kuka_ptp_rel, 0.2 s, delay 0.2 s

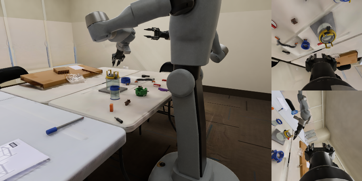R joints -88 55 68 115 5 43 -47, 418 -299 407, 71 70 10, 15 -28 95, 46. L joints -1 -60 58 -104 73 -30 56, 547 -71 171, 58 -33 -75, 52 85 3, 30. Camera -246 975 371, 49 -82 -29, -86 -51 0

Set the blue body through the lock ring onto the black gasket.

R: PTP_REL {A1 -0.07, A2 0.76, A3 -1.25, A4 0.58, A5 -3.08, A6 1.32, A7 1.77}
R: GRIP(46.1)
L: PTP_REL {A1 -1.24, A2 -1.79, A3 1.77, A4 1.77, A5 -0.72, A6 0.47, A7 -0.72}
L: GRIP(30.4)
